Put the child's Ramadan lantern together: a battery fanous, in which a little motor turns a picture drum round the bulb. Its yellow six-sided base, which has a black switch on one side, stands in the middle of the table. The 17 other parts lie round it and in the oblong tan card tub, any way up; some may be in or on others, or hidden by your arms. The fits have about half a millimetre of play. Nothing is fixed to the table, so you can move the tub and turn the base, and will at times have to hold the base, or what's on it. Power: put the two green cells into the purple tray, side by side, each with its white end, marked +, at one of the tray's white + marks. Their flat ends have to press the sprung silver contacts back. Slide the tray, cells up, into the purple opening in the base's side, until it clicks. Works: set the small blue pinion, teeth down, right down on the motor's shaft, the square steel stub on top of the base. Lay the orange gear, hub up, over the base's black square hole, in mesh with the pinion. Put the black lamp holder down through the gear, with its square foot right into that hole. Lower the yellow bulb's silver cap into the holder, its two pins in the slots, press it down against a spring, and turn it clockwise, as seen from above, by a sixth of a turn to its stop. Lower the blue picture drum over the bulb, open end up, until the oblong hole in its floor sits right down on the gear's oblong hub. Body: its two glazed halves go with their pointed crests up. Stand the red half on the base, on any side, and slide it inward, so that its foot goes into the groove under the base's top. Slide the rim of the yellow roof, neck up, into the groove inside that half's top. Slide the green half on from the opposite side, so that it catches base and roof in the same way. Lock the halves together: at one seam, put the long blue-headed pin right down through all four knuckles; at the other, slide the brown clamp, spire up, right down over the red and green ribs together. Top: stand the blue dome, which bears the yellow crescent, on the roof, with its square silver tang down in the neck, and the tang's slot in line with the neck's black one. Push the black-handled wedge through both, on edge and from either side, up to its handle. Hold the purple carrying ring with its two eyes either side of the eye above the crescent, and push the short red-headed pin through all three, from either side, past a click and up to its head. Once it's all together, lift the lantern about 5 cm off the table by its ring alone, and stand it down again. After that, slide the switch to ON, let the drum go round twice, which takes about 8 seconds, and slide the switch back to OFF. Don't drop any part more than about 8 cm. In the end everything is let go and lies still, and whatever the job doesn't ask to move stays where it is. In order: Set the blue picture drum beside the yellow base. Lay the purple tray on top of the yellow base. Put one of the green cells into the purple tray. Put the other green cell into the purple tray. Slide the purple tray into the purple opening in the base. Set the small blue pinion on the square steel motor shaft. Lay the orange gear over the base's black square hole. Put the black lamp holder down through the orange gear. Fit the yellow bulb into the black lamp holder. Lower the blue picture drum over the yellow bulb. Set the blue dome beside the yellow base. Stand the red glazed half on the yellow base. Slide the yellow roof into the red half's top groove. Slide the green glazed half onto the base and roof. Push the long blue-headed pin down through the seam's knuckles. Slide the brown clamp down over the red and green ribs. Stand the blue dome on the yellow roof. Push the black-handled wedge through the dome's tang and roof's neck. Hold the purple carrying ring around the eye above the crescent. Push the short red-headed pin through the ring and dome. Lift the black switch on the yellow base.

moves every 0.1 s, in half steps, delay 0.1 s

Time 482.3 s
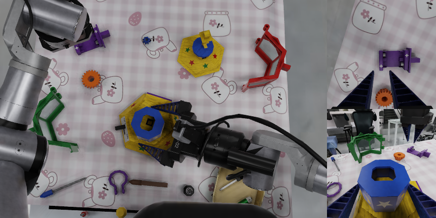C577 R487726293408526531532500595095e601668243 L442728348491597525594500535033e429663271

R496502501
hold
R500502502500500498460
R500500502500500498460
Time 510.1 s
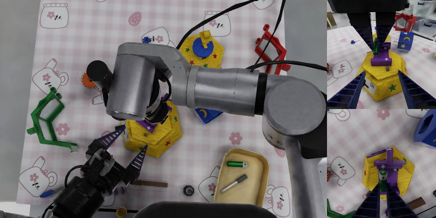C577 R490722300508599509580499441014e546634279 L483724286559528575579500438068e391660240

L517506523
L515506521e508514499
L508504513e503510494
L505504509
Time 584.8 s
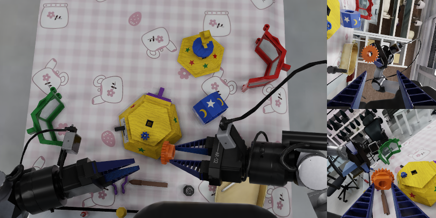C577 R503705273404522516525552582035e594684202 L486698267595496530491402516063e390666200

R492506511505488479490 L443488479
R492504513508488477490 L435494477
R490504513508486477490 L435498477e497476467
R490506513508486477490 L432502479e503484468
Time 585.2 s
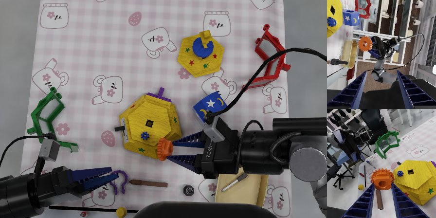C577 R501707275407535510526545586035e596683212 L475694263595496530491402515063e387658196

R492504513507488479490 L440504482
R492506513508486475490 L454504486
R489508517511484469490 L461502488
R487506520511482467490 L479502493
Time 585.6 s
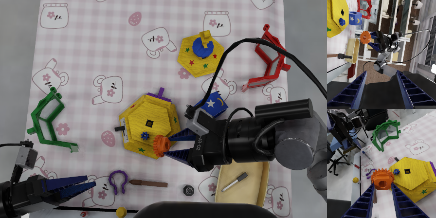C577 R499709278415553502524535591035e596680227 L462694259595496530491402515063e387655191

R487506518511480467490 L494502499e508506489
R489508520511482467490 Le510510489
R489508520509482467490
R488508522509482467490
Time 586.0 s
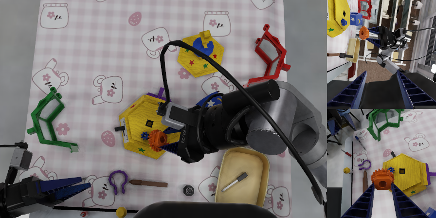C577 R498710281429570497519524595035e592676243 L460694258595496530491402515063e388655190

R488508522511482467490
R489508520509482467490
R489508520509484467490
R488510522511484467490
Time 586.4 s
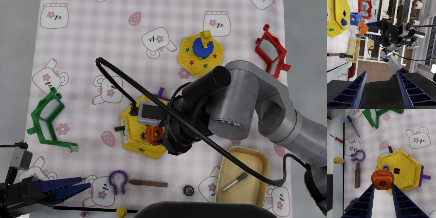C577 R495713285452587493509513599036e579668260 L460694258595496530491402515063e388655190

R488510522509482467490
R490508523509482467490e439436553
R490508523511484467490e439430549
R492508523511484467490 Le507506493
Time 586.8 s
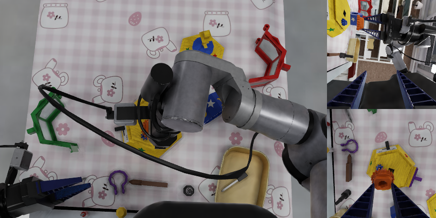C577 R493715289475597495498505600036e566658271 L460694258595496530491402516063e388655190

R491508519509484469490 Le508506491
R495506515505490481490e457456517
R498506512504494488490e475456514
R504508515506496489490
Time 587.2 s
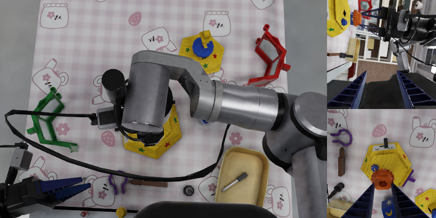C577 R491716292492600498489501599036e554649276 L460694258595496530491402516063e389656189

R497510508504496490490
R497508506504496490490
R499504506503498494490e489468508
R499504504e496466510
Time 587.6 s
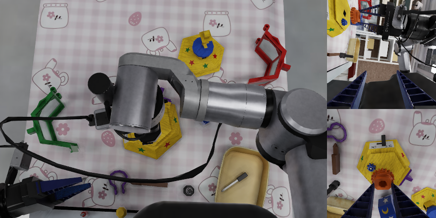C577 R491718293498600500486500599036e550646277 L460694258595496530491402516063e389656189

R505506509
R502510502
R500506502
Re494490501
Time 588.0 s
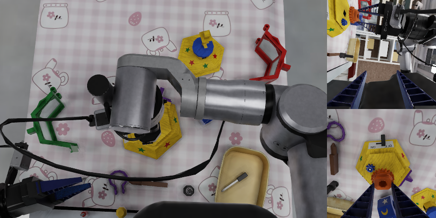C577 R491719294499600500486500599036e550642278 L460694258595496530491402516063e389656189

Re494488501
R501498504
hold
hold
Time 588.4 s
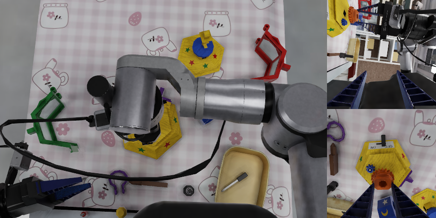C577 R491720294499600500486500599036e550641278 L460694258595496530491402516063e389656189

R500504502
R500512502
R500516502
R500516500
R498514500
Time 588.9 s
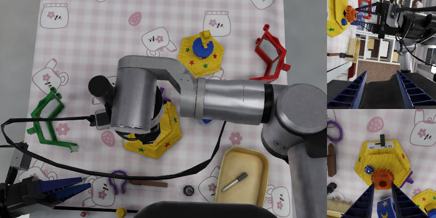C577 R491721294499600501486499599036e550642278 L460694258595496530491402516063e389656189

R498514500e494496501
R500514500e494494501
R502508502
R502506502
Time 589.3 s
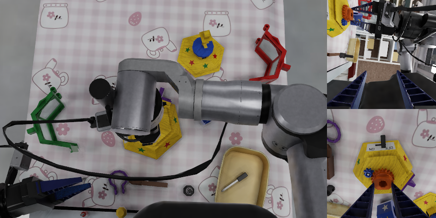C577 R491724294499600501486499599036e549642278 L460694258595496530491402516063e389656189

hold
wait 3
R500502502500500500514
R500502502500500500511
R500502500500500500509
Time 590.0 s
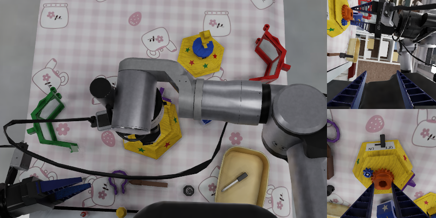C577 R491725294499600500486500599041e549642278 L460694258595496530491402516063e389656189

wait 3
R498496500
R498488500
R498470500
R500456500
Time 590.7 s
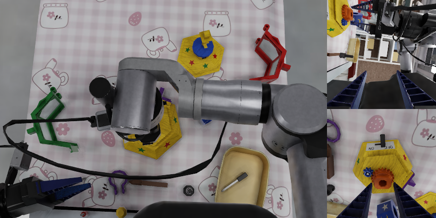C577 R491723294499600500486500599045e549641278 L460694258595496530491402516063e389656189

R500456502
R498460502
R498476502
R500492502
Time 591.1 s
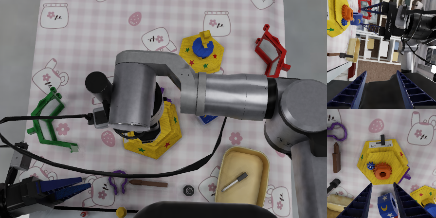C577 R491716294499600500486500599045e550637279 L460694258595496530491402516063e389656189

hold
hold
R508500487500502500500
R515500472500504500500
R526500453500504498500
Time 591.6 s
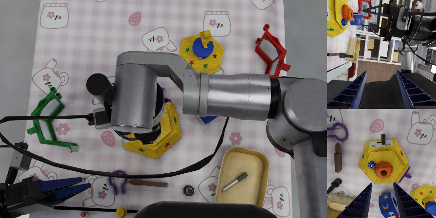C577 R492715293499600500487499599045e551637279 L460694258595496530491402516063e389656189

R533500443500504498500
R531500446500504500500
R531502446500504500500e530490501
R534502441500504500500e528488500
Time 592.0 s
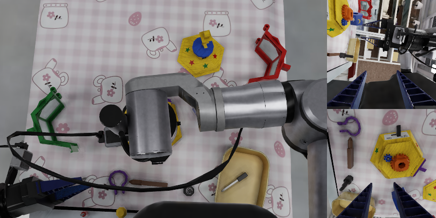C577 R498715281499600500492500600045e558638279 L460694258595496530491402516063e389656189

R536500437500504498500
R520500461
R522502461500502500500
R531500448500506500500
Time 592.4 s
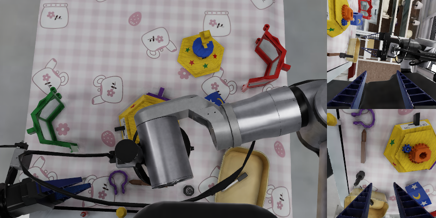C577 R504715271500600500496500600045e563636279 L460694258595496530491402516063e389656189

R537502435500504500500
R522500461e510488500
R522510463500502500500e508492501
R527518456500506498500
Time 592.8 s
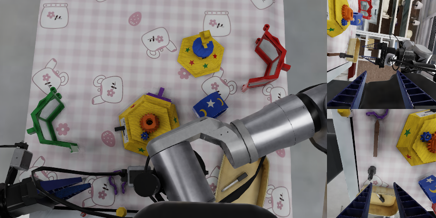C577 R510716261499600501500499600045e567637278 L460694258595496530491402516063e389656189

R526520453
R514528474
R508536487500500500500
R506536489
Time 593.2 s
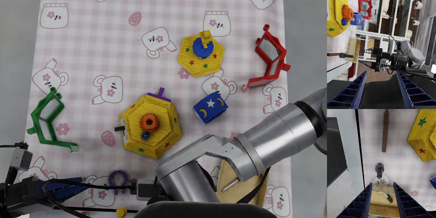C577 R514721254500600501502499600045e568639278 L460694258595496530491402516063e389656189

R504528490
R503522494
R501514496
R500512498
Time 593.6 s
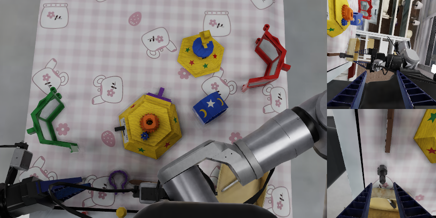C577 R515726252500600500502500600045e568643277 L460694258595496530491402516063e389656189

R498512500
R500514502
R500516502
R500516500
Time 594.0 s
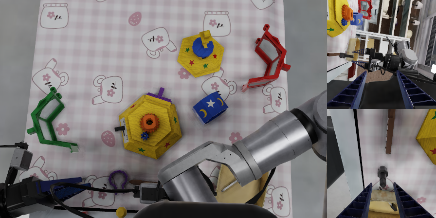C577 R515728252500600500502500600045e568644277 L460694258595496530491402516063e389656189

R498510500
R498504500
hold
hold
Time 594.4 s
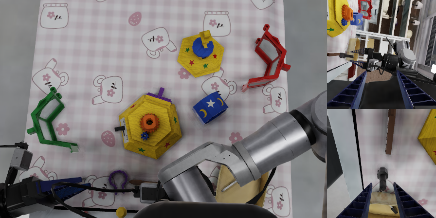C577 R515730252500600500502500600045e568645276 L460694258595496530491402516063e389656189

hold
R498510500
R500518500
R502526500
R500528500
R500526500
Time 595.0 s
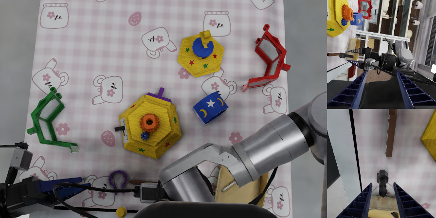C577 R515734253500600501502499600045e568647276 L460694258595496530491402516063e389656189

R500518500
R500514500
R500514500
R500514500
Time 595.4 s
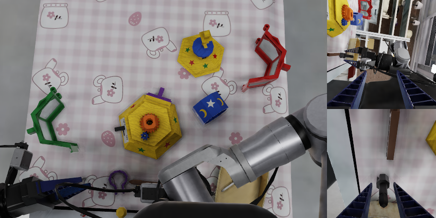C577 R515738253500600500502500600045e568649275 L460694258595496530491402516063e389656189

R500514500
R500512500
R500508500
R500504500
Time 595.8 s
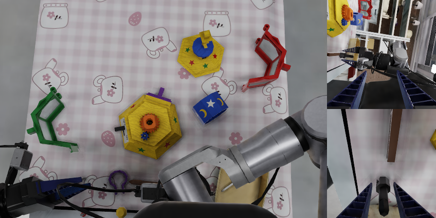C577 R515741253500600500502500600045e567651274 L460694258595496530491402516063e389656189

hold
R500502500500502500460
R500500500500502500460
R500500500500500500468
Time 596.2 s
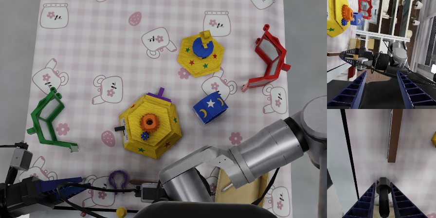C577 R515741252500600500503500600032e567651274 L460694258595496530491402516063e389656189

R500500502500500500475
R500500502500500500475
R500500500500500500475
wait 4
R500492500 L512498502498504498500
R500484500 L524494504497508493500
R493466503499502508490 L545488507496516489489
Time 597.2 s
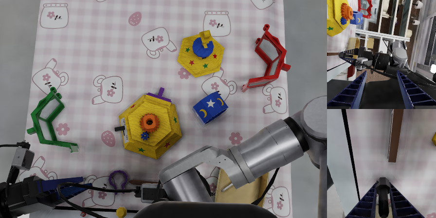C577 R515741252500600500503500600026e567651274 L461694258595496530491402516063e389657190

R489456506498502514490 L561484510492522485489
R482452509498502524490 L567482513491526482485
R474450508495504532490 L567484511491526482490
R474450508494504536490 L549488508494518487493
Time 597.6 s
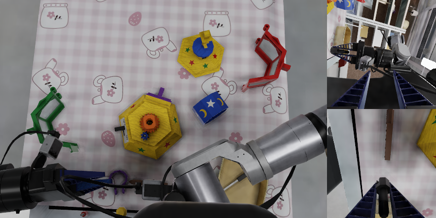C577 R512732253487599498505503600026e577646274 L474691260598486514483405525046e390665200

R472452508494504538490 L534492505497512491500
R472452508494506538490 L516498503499506496500
R472452510494506538490 L506498501
R474452510492506537490e571494449
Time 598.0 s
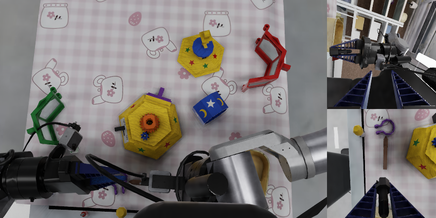C577 R507723255464593495506508599026e591642268 L480689261598480507479406528041e392670207

R474452510492506537490e565496448
R472452510494506539490
R474452510494506538490
R476454510492506537490
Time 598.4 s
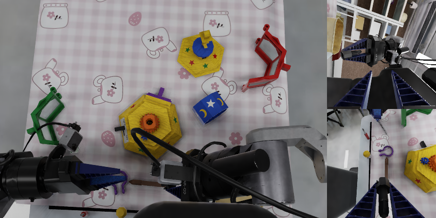C577 R500713256438578492506515599026e605640258 L480689261598480507479406529041e392670207

R475454514492508537490
R477456517492508535490
R477454515494506536490
R479456515494508536490
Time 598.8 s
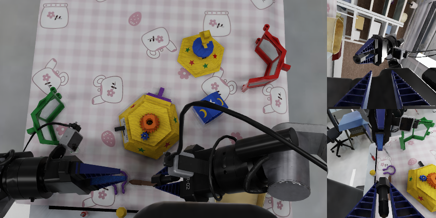C577 R494701258417554490503523597026e612640249 L480689261598480507479406529041e392670207

R482464513493508531490
R486474512495506521490
R487478508497504518490
R489478506497502516490
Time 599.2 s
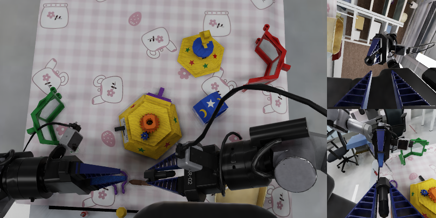C577 R490695260408538492502527596026e614645244 L480689261598480507479406529041e392670207

R491482505496502514490
R493484507498502512490e496542473
R495488505498502510490e495542471
R495490505499502508490
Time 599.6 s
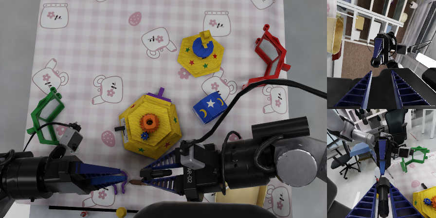C577 R488691261404527492500529596026e614653239 L480689261598480507479406529041e392670207

R495492503499502506490
R495490503499502506490
R495490503499500508490e492534476
R495490503499500506490e488538474
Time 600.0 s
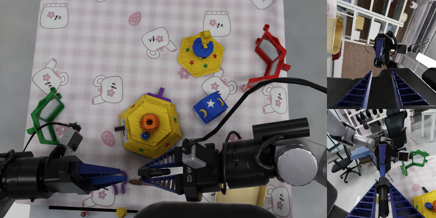C577 R487689261403522492499530596026e613657236 L480689261598480507479406529041e392670207

R499494506
R501496504
hold
hold
